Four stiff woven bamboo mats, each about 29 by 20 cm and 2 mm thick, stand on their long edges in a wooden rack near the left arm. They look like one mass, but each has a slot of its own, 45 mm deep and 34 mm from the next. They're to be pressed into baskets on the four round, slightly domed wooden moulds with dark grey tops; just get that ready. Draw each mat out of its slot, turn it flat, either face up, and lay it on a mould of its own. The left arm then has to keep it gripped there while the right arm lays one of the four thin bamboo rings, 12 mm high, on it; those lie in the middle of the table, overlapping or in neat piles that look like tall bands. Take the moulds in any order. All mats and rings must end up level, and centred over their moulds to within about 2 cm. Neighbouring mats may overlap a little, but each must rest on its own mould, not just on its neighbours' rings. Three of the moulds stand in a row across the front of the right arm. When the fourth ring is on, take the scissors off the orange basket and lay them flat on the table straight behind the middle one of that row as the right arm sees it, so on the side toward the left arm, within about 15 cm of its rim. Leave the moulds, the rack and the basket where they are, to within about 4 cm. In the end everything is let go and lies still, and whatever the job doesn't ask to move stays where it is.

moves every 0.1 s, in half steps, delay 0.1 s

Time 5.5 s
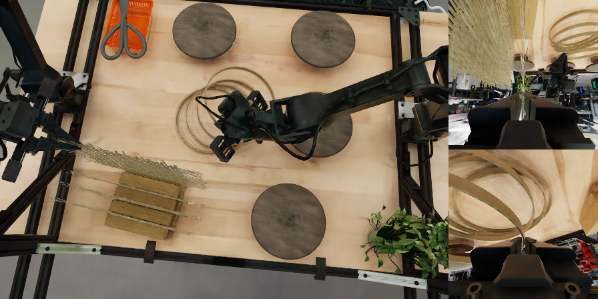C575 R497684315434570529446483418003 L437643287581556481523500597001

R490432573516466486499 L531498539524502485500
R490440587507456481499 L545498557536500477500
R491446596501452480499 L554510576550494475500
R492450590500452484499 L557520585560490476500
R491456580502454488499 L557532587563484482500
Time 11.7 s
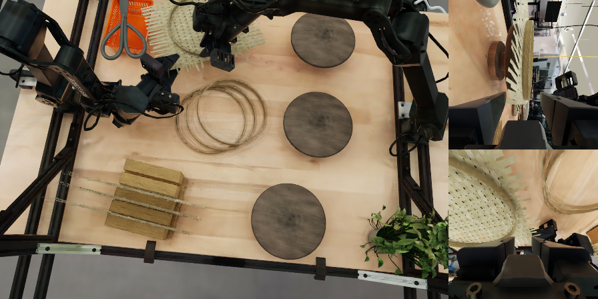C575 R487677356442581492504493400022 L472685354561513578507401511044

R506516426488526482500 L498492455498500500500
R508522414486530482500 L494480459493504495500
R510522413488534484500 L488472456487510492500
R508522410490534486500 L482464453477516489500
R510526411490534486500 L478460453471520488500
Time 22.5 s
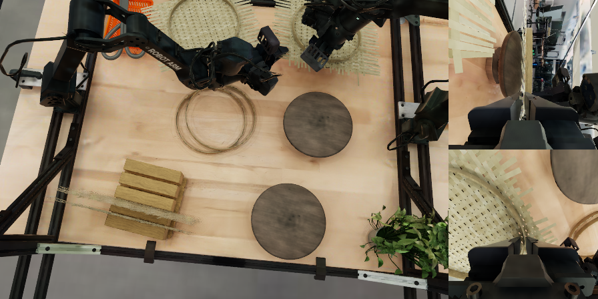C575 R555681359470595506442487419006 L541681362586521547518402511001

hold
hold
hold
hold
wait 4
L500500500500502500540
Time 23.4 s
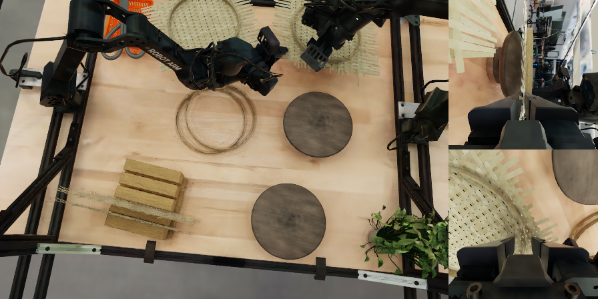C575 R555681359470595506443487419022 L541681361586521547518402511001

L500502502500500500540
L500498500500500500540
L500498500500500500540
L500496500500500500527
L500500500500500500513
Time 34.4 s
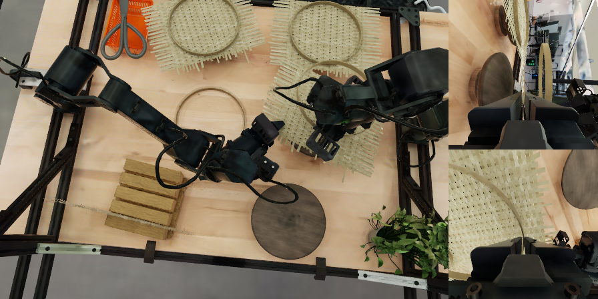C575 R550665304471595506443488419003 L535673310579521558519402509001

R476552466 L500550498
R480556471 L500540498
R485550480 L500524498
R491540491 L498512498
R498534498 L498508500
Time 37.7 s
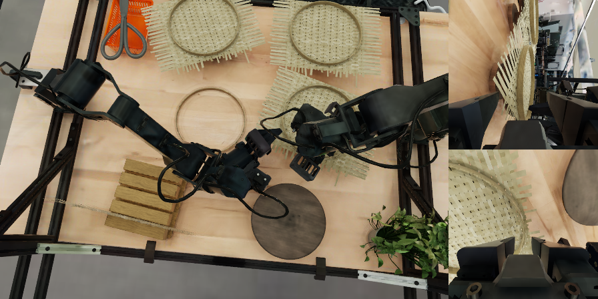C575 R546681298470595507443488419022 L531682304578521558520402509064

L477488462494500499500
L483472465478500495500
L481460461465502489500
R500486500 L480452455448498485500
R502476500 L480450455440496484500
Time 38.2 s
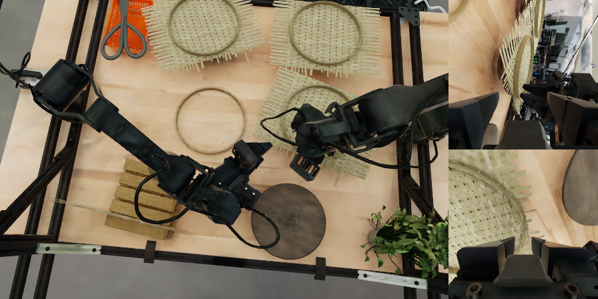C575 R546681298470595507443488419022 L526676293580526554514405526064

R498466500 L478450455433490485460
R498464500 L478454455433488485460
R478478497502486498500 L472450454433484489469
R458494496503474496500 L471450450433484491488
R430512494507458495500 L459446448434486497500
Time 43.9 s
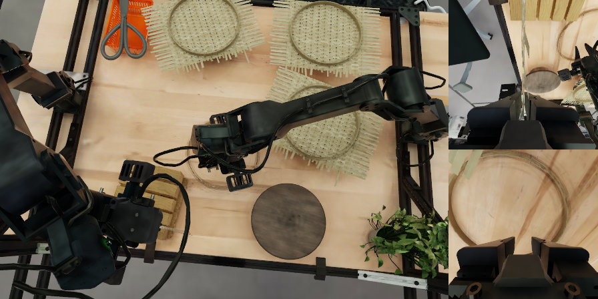C575 R499697292472596495523501403022 L474644252550586488522500597002

R493498432495544522500
R493498445496536518500
R494498467496522512500
R497498479497514508500
R499500492499506504500
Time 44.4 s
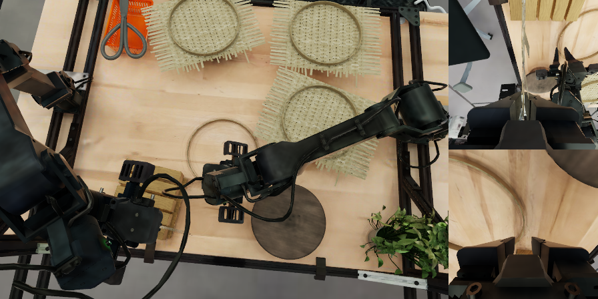C575 R498697278458591502493499400022 L474644252550586488522500597002

hold
hold
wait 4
R496510499
R494520497
R496536497
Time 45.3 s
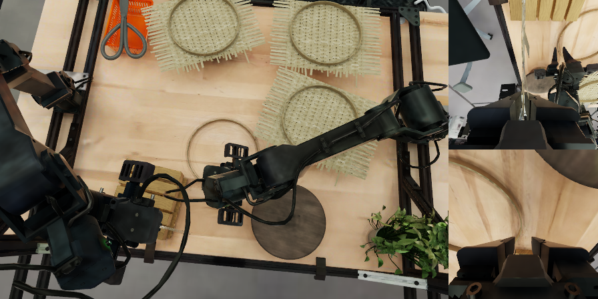C575 R497698277457590503491499400022 L474644252550586488522500597002

R498546498
R500538500
R500522500
R500510500500500500479
R500506500500500500479
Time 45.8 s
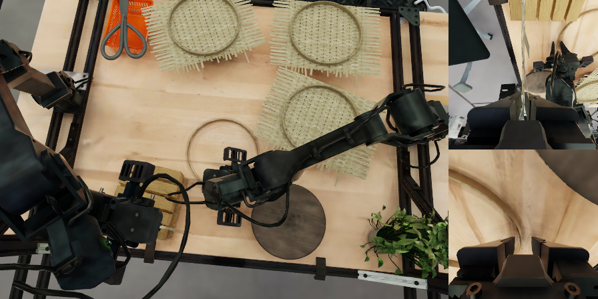C575 R497705277457590503491499400022 L474644252550586488522500597002

R500502500500500500489
hold
hold
hold
R497490508
R492478515
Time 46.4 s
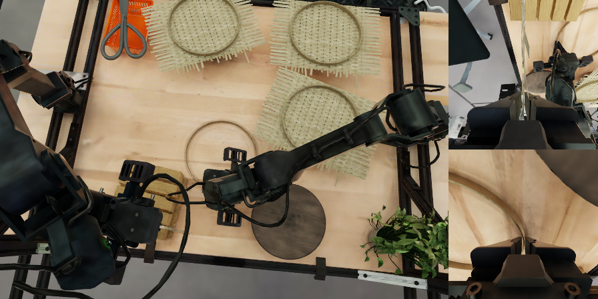C575 R497705277457590503491499400003 L474644252550586488522500597002

R477472533
R465470550
R461478561
R459484561
R467490548502500500499
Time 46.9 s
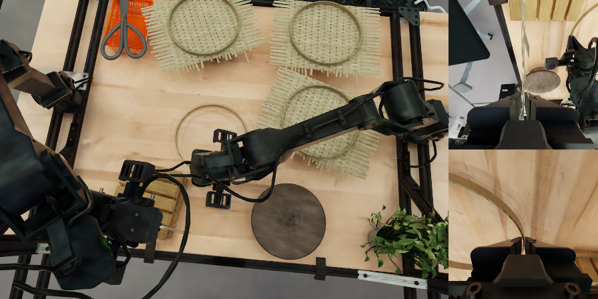C575 R490700288457590503491499400002 L474644252550586488522500597002

R475492535
R488496516
R495498505
hold
hold
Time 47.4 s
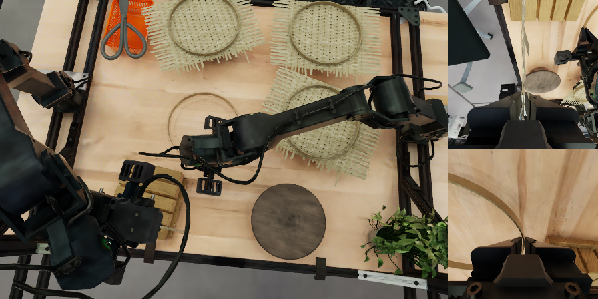C575 R486698294457590504491500400002 L474644252550586488522500597002

hold
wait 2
R502490500498494498499
R504482501499488496499
R515458496497470490499
R523438493494456487499
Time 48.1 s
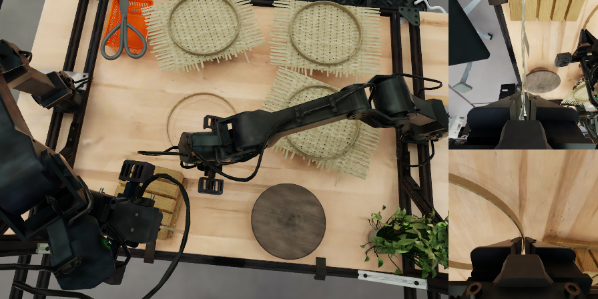C575 R486696293459591500497499400003 L474644252550586488522500597002

R549428484494440485499
R567432479496430487499
R587446472501424492499 L502496500502508498499
R593456470505424497499 L506496499506514497499
R601468473508426501499 L514490498514532490499
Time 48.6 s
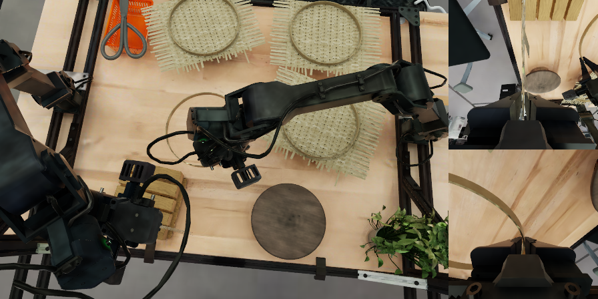C575 R501681289476595478549493413003 L474644252550586488525499597002

R602472476508428503499 L520486499518544486499
R604476480507426507499 L527486496521556479499
R603474484507426509499 L532484490522562473499
R601472486507426511499 L537488483521564465499
R599470485504424513499 L539494479518562460499
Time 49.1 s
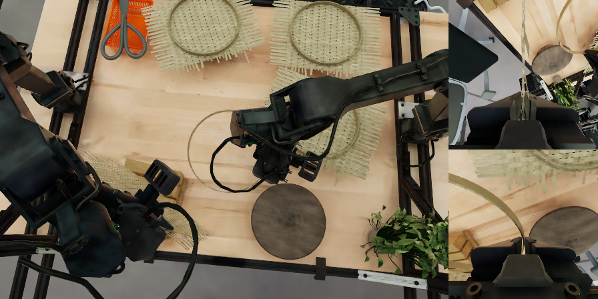C575 R527674283488595472592499460003 L480641250556580478562478576002

R597470483502424512499 L539502477514556458499
R596470479501422510499 L539506477512552455499
R592474478499426508499 L537510479511548453499
R588476476497428506499 L537516479508546455499
R573484480497440504499 L539522481509546453499
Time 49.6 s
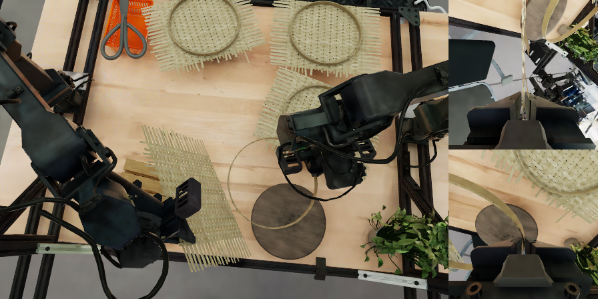C575 R551666278501594467597508525003 L490643245567561457575445538002

R563490484498450502499 L537526483507544450499
R542494492498468502499 L536534485505544450499
R525496493498480502499 L540536487503544450499
R510498497498492500499 L546550490503544452499
R504498499 L551558495503542452499
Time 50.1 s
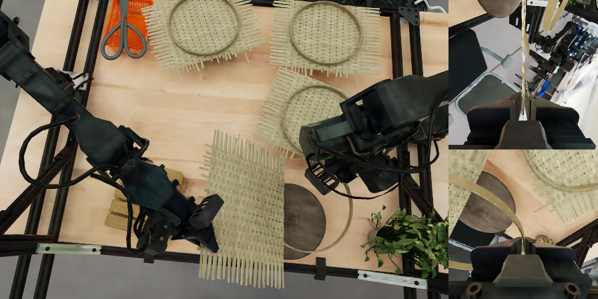C575 R562664275511594467584510554003 L500651241564536432555417509002

L553568499502536456499
L550572503499532462499
L541566508498522469499
L533556511497516475499
L519536507498510484499
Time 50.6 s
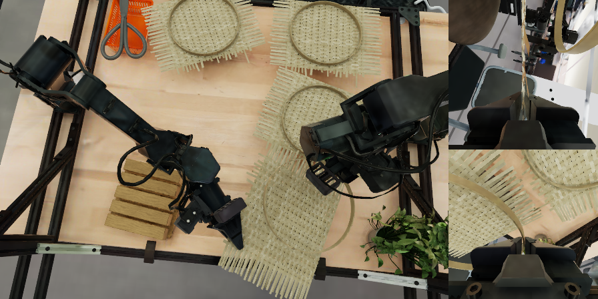C575 R563664275511594466584509554003 L512668241552517416527404498002

L511522506499506490499
L504508503
hold
hold
hold
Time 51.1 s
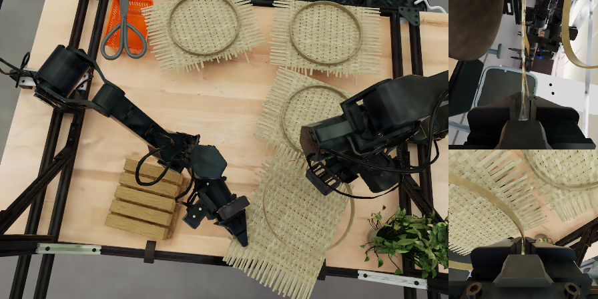C575 R563663275511594466584510554003 L514672242550513414522402497002

R501514496500498500499 L500514498
R501526490500496498499 L500532498
R495552479501498496499 L500544498
R488574472501500494499 L498548498
R480574471500500500499 L500538498
R473560476499502504499 L500522498
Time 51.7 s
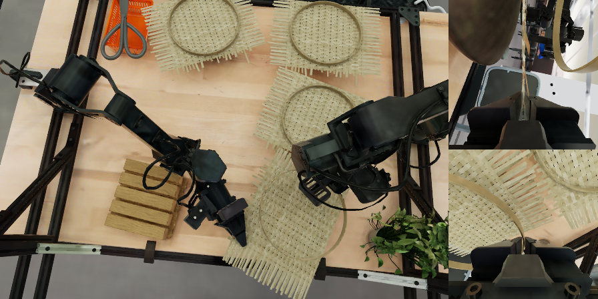C575 R561675271513593467583508555003 L514680242550513414521402498002

R478544485499502506499 L500514500
R491538495 L500510502
R498530500 L500506500
R498526500 L500506500
R498514500500500500521 L500508502
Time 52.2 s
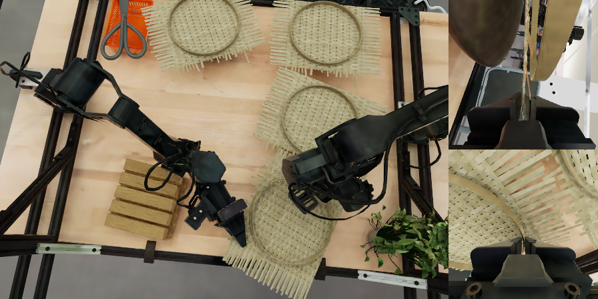C575 R558685268511594466583510555003 L514681242550512414520402498002

R500506500500500500521 L500508502
R500500500500500500516 L500504500
hold
hold
hold
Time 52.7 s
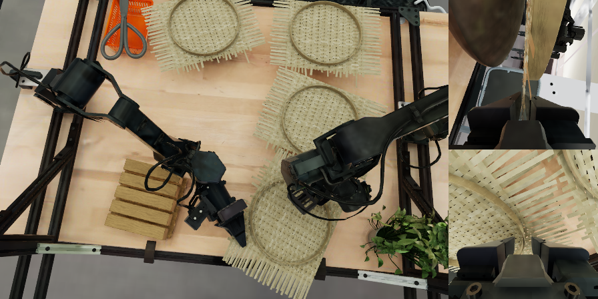C575 R558686268511594466583510555022 L514682242550512414520402498002

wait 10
R500494500 L500500500500500500540
R500486500 L500500500500500500540
R502472502 L500498500500500500540
R502460502 L500492500498500498528
R505452511495500505500 L500494500498500498515
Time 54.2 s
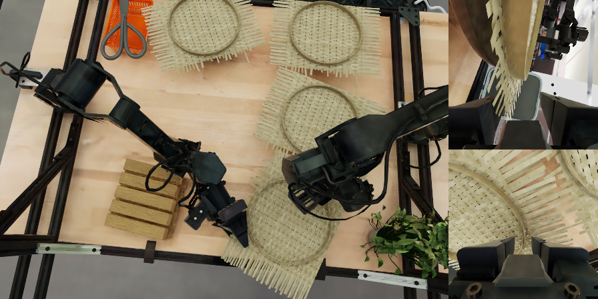C575 R558682268511594466583510554022 L513683242550514414522402497048

R507450519493500509500 L500498500500500500506
R513446534488498516540 L491498507
R518442545483498522540 L482500516
R521442551480498526540 L470502528
R521442549482498526526 L461500537
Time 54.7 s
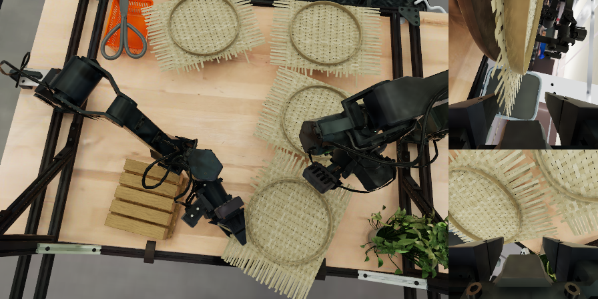C575 R561669276499590457581526553060 L511683244550513414522402497058

R518452545487500522514 L467500536502502498500
R517458539489500521505 L480494530505502497500
R514468528492502517500 L498490546516506490500
R511474524494502515500 L507492566524510487500
R508484515497500510500 L502492591529512492500
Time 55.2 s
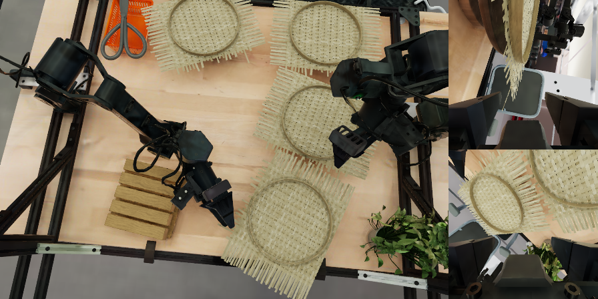C575 R564658285484584448575545549079 L506681252548515414520402494058

R505488509497500506500 L490494604531512498500
R504496503 L471496611527506512482
L457498609522502519482
L443502605516492528488
L439504605516486532500
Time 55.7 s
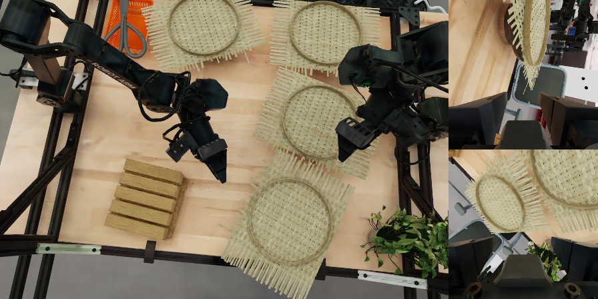C575 R565656287480582446573549547079 L501680277540537416522407470042

L433506604513478536500
L431506606513472536500
L429510607515468534500
L430508610518464533500
L430506610520462529500
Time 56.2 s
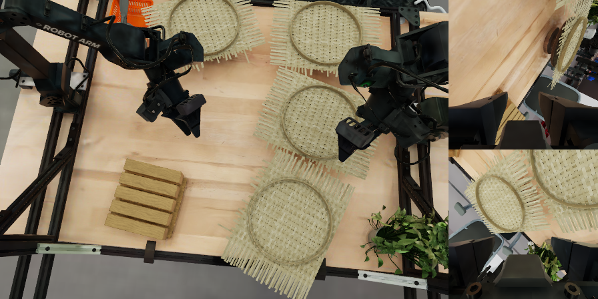C575 R565656287480582446573549547079 L483681306541561432556424467040

L426506611521462527500
L426504613523462523500
L424502613525462524500
L424500613527462524500
L422498614529464524500
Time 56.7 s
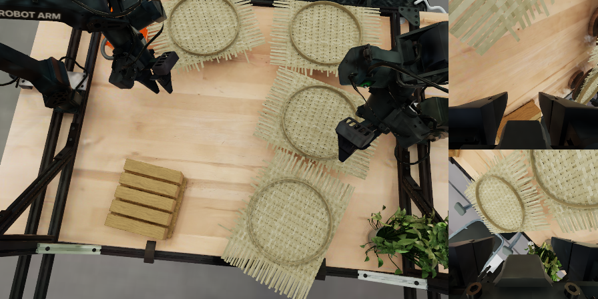C575 R565656287480582446573549547079 L464682334543581461581446477040

L423496617531466524500
L423496617531466526500
L429502619532468531500
L433506622532470533500
L441514617528472534500
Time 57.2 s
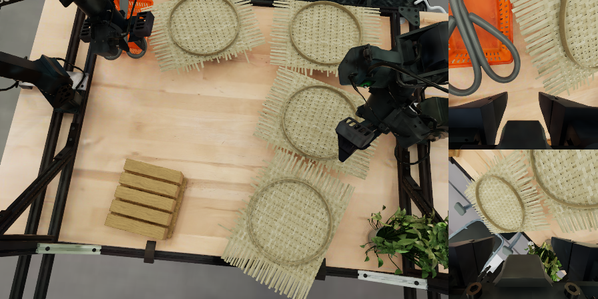C575 R565656287480582446573549547079 L445681363528596495595472491040

L448516612526474534500
L461518592520478529500
L470518575517482525500
L481514548512488516500
L488508531509492509500
